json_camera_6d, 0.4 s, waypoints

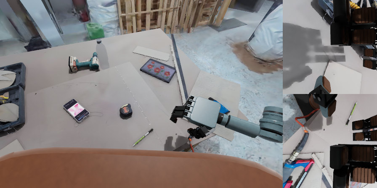R 187 134 593, -1 60 80, 62 63 -47, 58, tips -74 -68 112, -85 -135 118, -63 -149 116, -14 -81 61, 5 -92 52. L -685 258 565, -16 66 73, -14 -75 65, 97, tips -76 61 116, -97 171 112, -73 183 109, -12 82 61, 8 92 53. Base. Camera 687, 3 -61 -79
{"right": {"position": [0.187, 0.134, 0.593], "rotation": [0.787, -0.491, 0.373, 0.616, 0.634, -0.467], "gripper": 0.058, "thumb": [-0.074, -0.068, 0.112], "index": [-0.085, -0.135, 0.118], "middle": [-0.063, -0.149, 0.116], "ring": [-0.014, -0.081, 0.061], "little": [0.005, -0.092, 0.052]}, "left": {"position": [-0.685, 0.258, 0.565], "rotation": [-0.978, -0.003, -0.210, -0.137, -0.748, 0.649], "gripper": 0.097, "thumb": [-0.076, 0.061, 0.116], "index": [-0.097, 0.171, 0.112], "middle": [-0.073, 0.183, 0.109], "ring": [-0.012, 0.082, 0.061], "little": [0.008, 0.092, 0.053]}, "base": [0.000, 0.000, 0.000]}

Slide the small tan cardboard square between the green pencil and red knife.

{"right": {"position": [0.187, 0.133, 0.593], "rotation": [0.787, -0.492, 0.374, 0.618, 0.634, -0.466], "gripper": 0.060, "thumb": [-0.074, -0.068, 0.112], "index": [-0.085, -0.134, 0.118], "middle": [-0.063, -0.149, 0.116], "ring": [-0.014, -0.082, 0.062], "little": [0.005, -0.092, 0.053]}, "left": {"position": [-0.685, 0.268, 0.571], "rotation": [-0.978, -0.003, -0.210, -0.137, -0.749, 0.648], "gripper": 0.100, "thumb": [-0.076, 0.061, 0.116], "index": [-0.096, 0.170, 0.112], "middle": [-0.073, 0.183, 0.109], "ring": [-0.012, 0.082, 0.061], "little": [0.008, 0.091, 0.053]}, "base": [0.000, 0.000, 0.000]}
